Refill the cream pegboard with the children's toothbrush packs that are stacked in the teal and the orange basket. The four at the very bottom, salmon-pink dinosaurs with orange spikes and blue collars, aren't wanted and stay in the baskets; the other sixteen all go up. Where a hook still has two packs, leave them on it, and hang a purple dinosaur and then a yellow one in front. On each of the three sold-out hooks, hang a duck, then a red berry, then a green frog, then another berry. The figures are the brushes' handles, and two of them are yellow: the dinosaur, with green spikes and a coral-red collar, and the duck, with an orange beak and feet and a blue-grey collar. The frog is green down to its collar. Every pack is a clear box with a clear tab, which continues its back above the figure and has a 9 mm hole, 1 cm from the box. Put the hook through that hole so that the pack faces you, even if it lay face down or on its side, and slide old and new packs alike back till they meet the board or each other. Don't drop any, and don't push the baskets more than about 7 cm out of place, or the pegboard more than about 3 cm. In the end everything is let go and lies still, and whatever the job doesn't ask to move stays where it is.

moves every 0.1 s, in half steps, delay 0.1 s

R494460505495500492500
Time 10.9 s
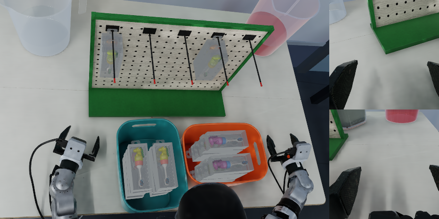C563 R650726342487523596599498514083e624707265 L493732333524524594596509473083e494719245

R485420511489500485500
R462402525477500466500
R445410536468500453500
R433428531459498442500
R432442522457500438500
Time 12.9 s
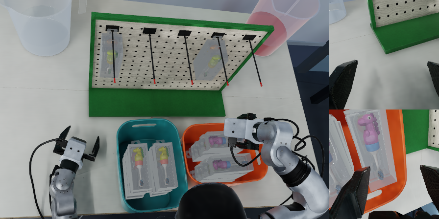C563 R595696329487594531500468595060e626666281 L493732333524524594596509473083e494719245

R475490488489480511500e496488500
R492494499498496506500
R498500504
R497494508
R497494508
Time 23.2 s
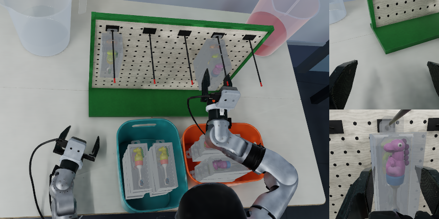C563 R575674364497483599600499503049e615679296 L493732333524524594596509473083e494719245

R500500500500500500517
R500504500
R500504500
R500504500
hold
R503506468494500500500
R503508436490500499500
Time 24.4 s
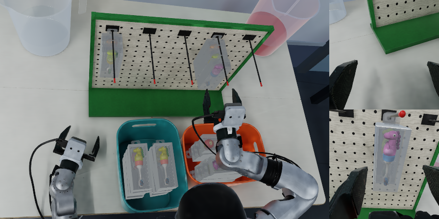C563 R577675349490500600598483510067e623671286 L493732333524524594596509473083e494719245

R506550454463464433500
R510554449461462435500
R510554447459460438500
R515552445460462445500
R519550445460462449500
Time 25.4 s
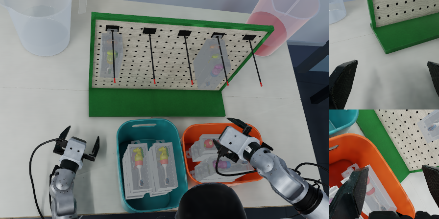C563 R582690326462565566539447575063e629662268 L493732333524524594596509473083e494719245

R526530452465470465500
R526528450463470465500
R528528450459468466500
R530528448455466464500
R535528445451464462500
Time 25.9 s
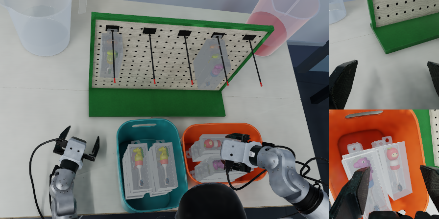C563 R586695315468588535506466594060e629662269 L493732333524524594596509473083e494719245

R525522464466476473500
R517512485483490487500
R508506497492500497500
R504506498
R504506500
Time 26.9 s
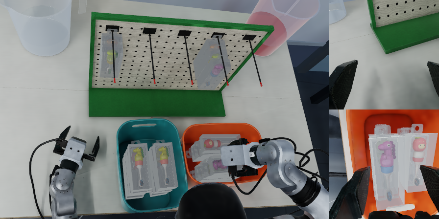C563 R590698309477596513489484598060e629662272 L493732333524524594596509473083e494719245

hold
R502518500494496498500
R504536498486492497500
R504554498482492497500
R502558500482494499500
R500548500490498499500
R500534502
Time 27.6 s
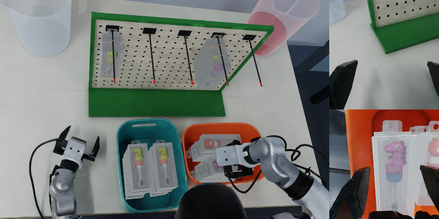C563 R590708308479598501486496599060e628664274 L493732333524524594596509473083e494719245

R498516500502500500460
R498506498500498500460
R496500498500498500460
R498500498500498500460
R498500498500498500460
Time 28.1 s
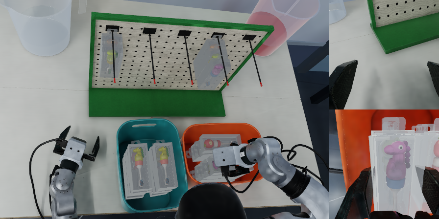C563 R590711309479598501486496599049e628664275 L493732333524524594596509473083e494719245

hold
hold
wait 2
R496454500508500503490
R494408501516500505490
R461394515530498527490
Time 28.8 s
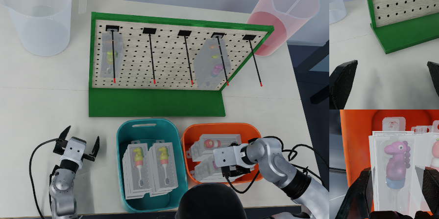C563 R590707309479598504484493599049e628664274 L493732333524524594596509473083e494719245

R432410526536496545490
R407428532537500559490
R397430536541500564490
R399440534535506563490
R401448528531508561490
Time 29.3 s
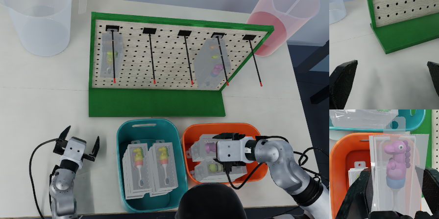C563 R574690315448580529492462592049e628662272 L493732333524524594596509473083e494719245

R407456526523512558490
R410458525521514558490
R416462523515516555490
R418464523514518553490
R420468521508520551490
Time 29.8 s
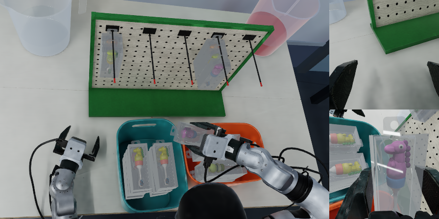C563 R555682321425547547520449584049e626663277 L493732333524524594596509473083e494719245

R424470522506522551490
R426472522504524550490e453538578
R426474522502526550490e437548583
R422468520502528552490
R424460526503534554490
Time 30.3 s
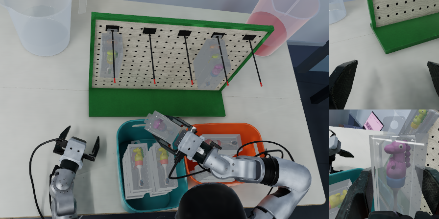C563 R535679323421518558548460578049e615671294 L493732333524524594596509473083e494719245

R424470526499536556490
R423472528499538556490
R426474526499538556490
R430474524500538554490
R455478532503544540490
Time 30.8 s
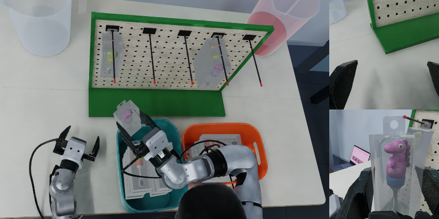C563 R514675325434491575575488565048e588683305 L493732333524524594596509473083e494719245

R475482536504544526490
R493486540505544512490
R499486536505542506490e444512477
R504486524506528502490e465510485
R507486515504514502490
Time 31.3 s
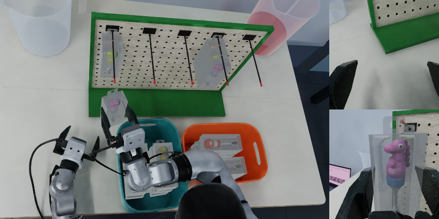C563 R508675331460483590591499540048e571688301 L493732333524524594596509473083e494719245

R507486509504506502490
R504490502
R502490500
R500490498
R500492498
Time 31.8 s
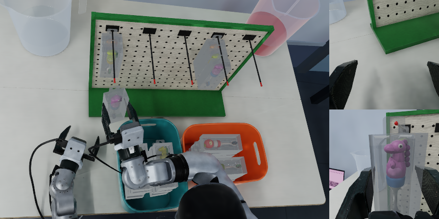C563 R509674333464482592593500536048e569689300 L493732333524524594596509473083e494719245

R498494498
R498496498
R500496498
hold
hold
hold
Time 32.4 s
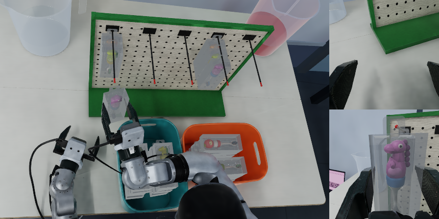C563 R509673332464481591593500536048e569689300 L493732333524524594596509473083e494719245

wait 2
R500502506
R499502512
R498502520
R498502524
R498502528
R497500532
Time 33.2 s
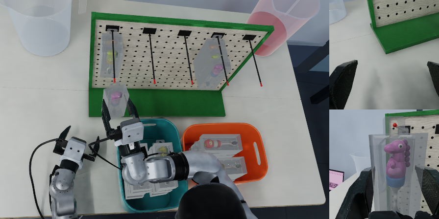C563 R509673335464481592593499536048e569689300 L493732333524524594596509473083e494719245

R498500524e498510496
R499498512e498510496
R502500504
hold
R498504500
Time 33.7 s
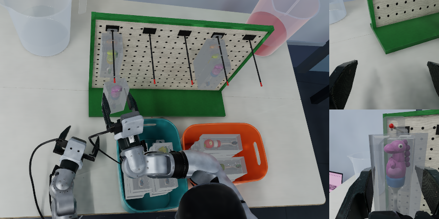C563 R508673339465481592593500536048e569690300 L493732333524524594596509473083e494719245

R498504500
hold
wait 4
R499502512
R498502524
R497500534500508500490
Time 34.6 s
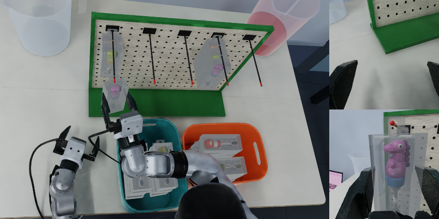C563 R508674340464481591593499536048e568690300 L493732333524524594596509473083e494719245

R497496536498516500490
R495494536498520500490
R499494540498522500490
R501496534498516500490
R501496530500508500490
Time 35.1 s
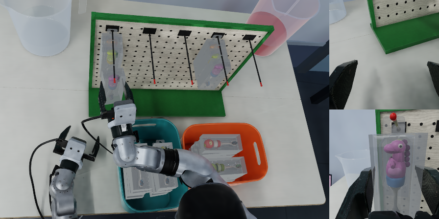C563 R507674347475484595597500526048e563687298 L493732333524524594596509473083e494719245

R503496516
R500494506
R498492500
R500492500
R498492498
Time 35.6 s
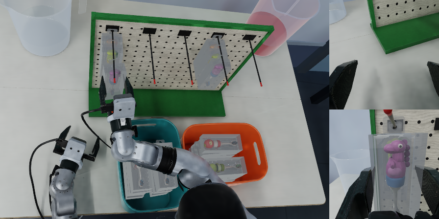C563 R507675350477484596597500523048e562686297 L493732333524524594596509473083e494719245

R498492498
R498494498
R500496498
hold
hold
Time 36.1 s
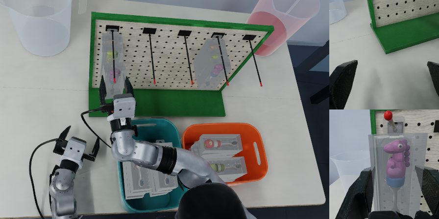C563 R507674350477483596597500523048e562686297 L493732333524524594596509473083e494719245

hold
hold
hold
R500500500500500500520
R500500500500500500520
R500500500500500500517
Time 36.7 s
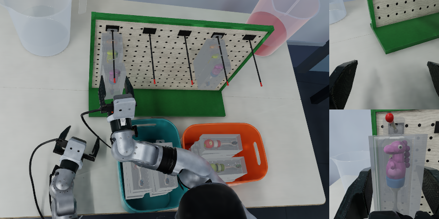C563 R507673350476483596597500524057e562686297 L493732333524524594596509473083e494719245

hold
hold
hold
hold
R509504469494500500500
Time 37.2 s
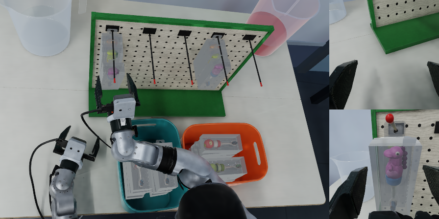C563 R507673350476483596597500524067e562686297 L493732333524524594596509473083e494719245

R515506437490500497500
R518518425483492485500
R516526429482484472500
R516530453492470453500
R512532471503458442500
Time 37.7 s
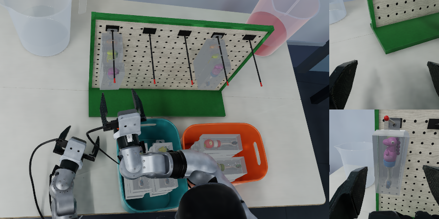C563 R511675338471492595595491528067e568687300 L493732333524524594596509473083e494719245

R516536481509452437500e578494525
R508538475509446435500e575484518
R510534473509448437500
R518530477511450435500
R517532469511450435500
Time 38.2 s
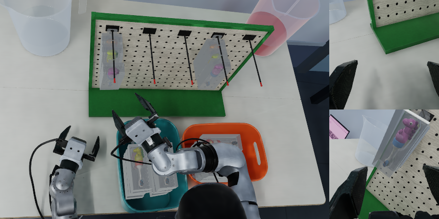C563 R516681335439506579566448554067e585682305 L493732333524524594596509473083e494719245

R522536472509452435500
R524534472509452437500
R528530474509454439500
R528528472509454439500
R529526470509454441500
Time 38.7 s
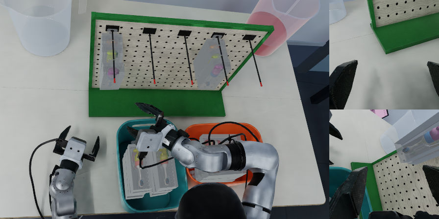C563 R522687329424536555510424564067e598668303 L493732333524524594596509473083e494719245

R533526471507454438500
R536526473507454436500
R540524475507454436500
R544524480507454436500
R546520480507452438493
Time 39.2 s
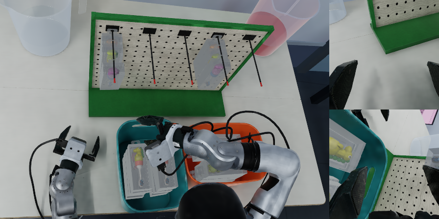C563 R529692321433568531452429552067e603657298 L493732333524524594596509473083e494719245

R546518480507452438493
R548516482507452438495
R548514480507452438500e479498506
R548512480505450438500e473500510
R544506482505448442500
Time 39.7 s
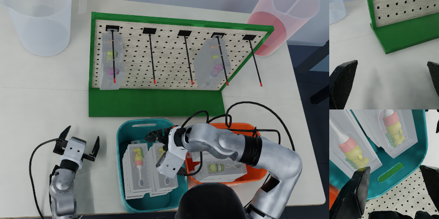C563 R539697315465593514410463521060e600653297 L493732333524524594596509473083e494719245

R544506484503448442500
R545506486503448444500
R529502492501468464500
R514498501501488486500e488488495
R502496504e497490494
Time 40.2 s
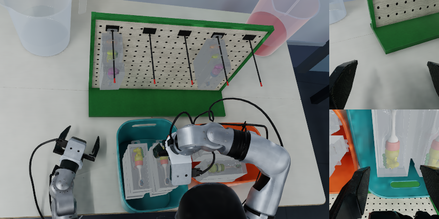C563 R548699311498600510401500485060e594653298 L493732333524524594596509473083e494719245

hold
hold
hold
hold
hold
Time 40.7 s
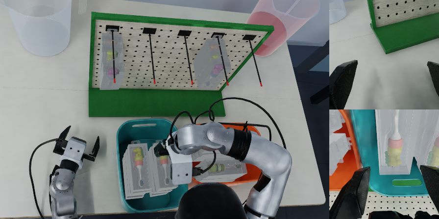C563 R548698311499599510401501486060e593651298 L493732333524524594596509473083e494719245

hold
hold
hold
R500520496
R499538492
R502558494
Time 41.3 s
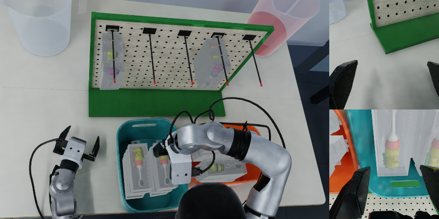C563 R547700311497600509401499486060e593652298 L493732333524524594596509473083e494719245

R504564500e494508505
R504552502e492502503
R504538504
R504520504502502498460
R504510502502502498460
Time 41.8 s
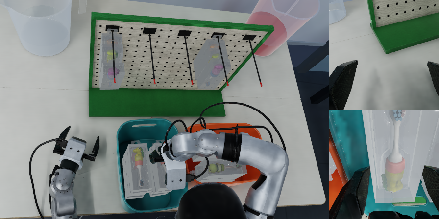C563 R547710310497600508401499486055e593654299 L493732333524524594596509473083e494719245

R504504502502500498460
R504504502502500496460
R504504502502500498460
R504504502
R504504502
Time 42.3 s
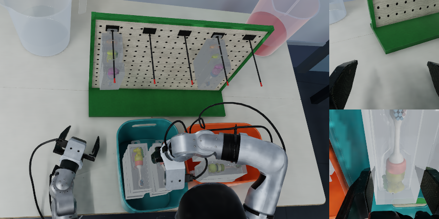C563 R547711310497600509401499486048e592654299 L493732333524524594596509473083e494719245

R504502502
R504502502
R504502500
hold
hold
hold
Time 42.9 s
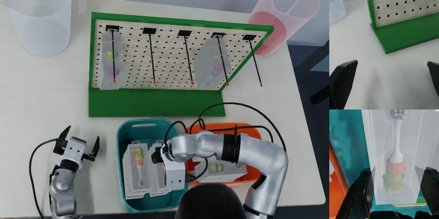C563 R547711310497600509401499486048e593653299 L493732333524524594596509473083e494719245

hold
R504454504502500498490
R505406506504498498490
R514380525525490508490
R523384540547478518490
R538406555565474515490
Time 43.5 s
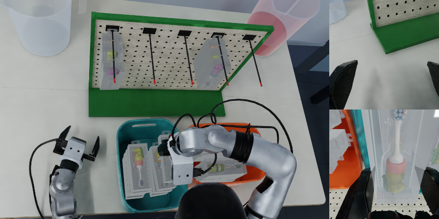C563 R550697314496598519401499485048e596649295 L493732333524524594596509473083e494719245

R537422557573472512490
R536438555580476509490e566498457
R536446553582482507490e565510461
R536458549582490505490
R534466547580496507490
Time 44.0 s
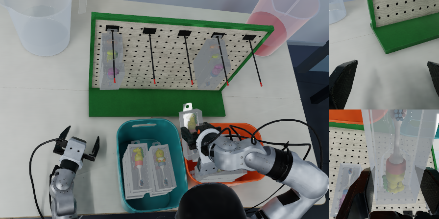C563 R560683326483573566404504471048e612648286 L493732333524524594596509473083e494719245

R531466539578500508490
R531466533573502510490
R532466523567506516490
R533466517563508517490
R533466509558510521490
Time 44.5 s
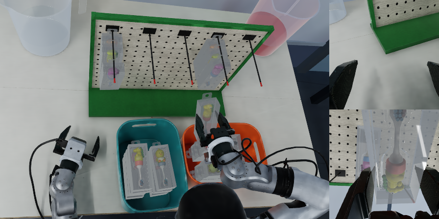C563 R569679334483530594403511479048e622657282 L493732333524524594596509473083e494719245

R536464505554510523490
R536466505548508524490
R532470505542506522490
R517476517529504514490
R505482533517502507490
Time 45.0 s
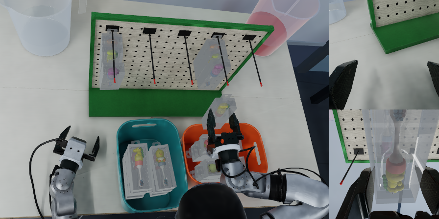C563 R577676336489497599401502489048e625665281 L493732333524524594596509473083e494719245

R500488526508500505490e497512510
R501494512e502512502
R498488502
R498484500
R500492500
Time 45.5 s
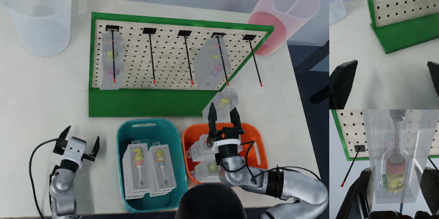C563 R577675340489492599401500489048e625667283 L493732333524524594596509473083e494719245

R500494500
hold
hold
hold
hold
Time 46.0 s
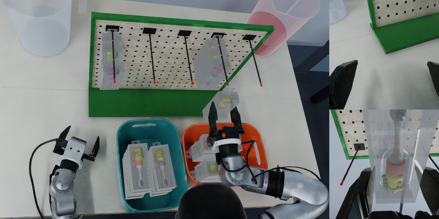C563 R577674340489491599401500489048e625667283 L493732333524524594596509473083e494719245

hold
R500502504
R497502508
R497500514
R496500520
R498500524
R496498526
R496498530
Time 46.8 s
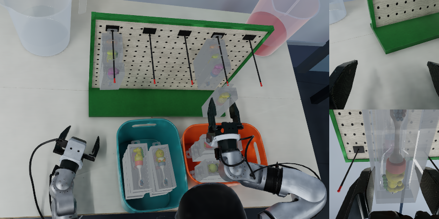C563 R577674343489492599401500489048e624667285 L493732333524524594596509473083e494719245

R497498536
R496496554
R496496568
R497494556
R503494538
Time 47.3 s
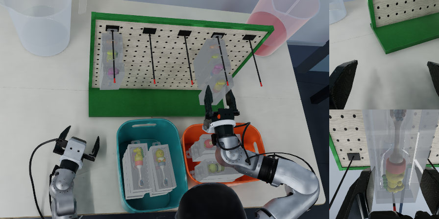C563 R575675353488492599401500488048e621668289 L493732333524524594596509473083e494719245

R501494518
R499494508
R500494502
R500494502
R500494502
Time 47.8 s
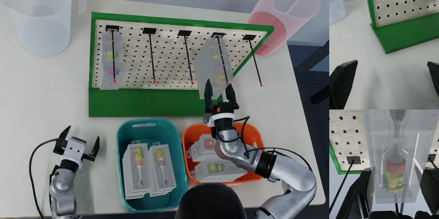C563 R576675357489492599401500489048e620668290 L493732333524524594596509473083e494719245

R500494502
R500494500
R500494500
R500494500
R500496500
R500496500
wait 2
R500498500500500500520 L502454502500502504500
R500498500500500500520 L504408502498504506500
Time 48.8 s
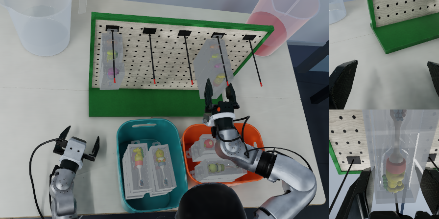C563 R576675357489492599401500489049e620668290 L492731333524525594596510473083e493718246

R502500470496500498517 L515410511492514525500
R505506438492500497500 L527446516484524543500
R506522422474500498500 L533488519475530558500
R512534425458500499500 L535506519473534564500
R532546451444508503500 L533514515472536566500
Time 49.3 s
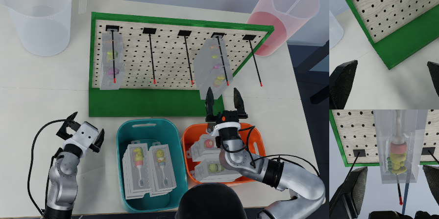C563 R578673348491497600400499491067e623666285 L497717337530540587584533456083e482709254

R547556472435512505500 L529514512472538566500
R557566487429516506493 L524516506470540566500
R565568487425518508493 L518516499471540564500
R573568486421520507495 L513514493475542564500
R576568482419520507500 L511510491477544562500
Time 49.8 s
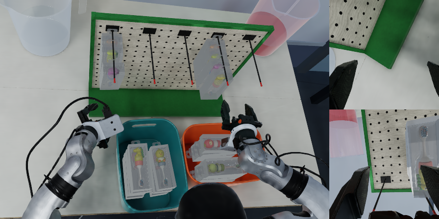C563 R589680343501535594400493504061e627662275 L505717339530566569546553429083e476695267

R578564478419518505500 L507502489481550561500
R580560475421518505500 L503496486483552559500
R574556474427514504500 L499486486487556557500
R570554474431512504500 L501478488491560555500
R544536482456506502500 L499466492496564550500
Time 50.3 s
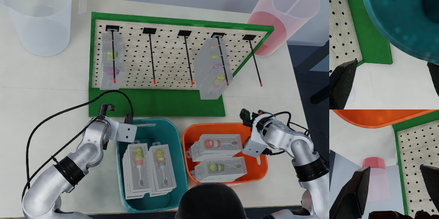C563 R607690340511581558403497523060e626659277 L510716336519587546482549415083e477682276

R521522488476502502500 L499458494496566548500
R507516491490500501500 L502448496497568542478
R500514494494498500500 L508444495497570538478
R499512494 L522448482495574534487
R499512494494500500500 L533450471494574530500e520454522
